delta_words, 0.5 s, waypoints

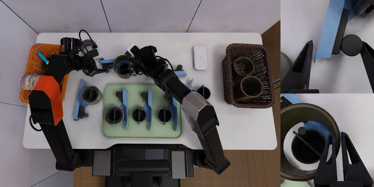R -47 737 311, -55 61 56, 71 -1 71, 8. L -186 801 305, 60 77 23, 35 0 -94, 60. Camera 847, -1 98 20, 100 1 0

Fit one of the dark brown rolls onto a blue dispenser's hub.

R down 35 tipaway 0 close 8 L near 1 tipaway 0 close 41
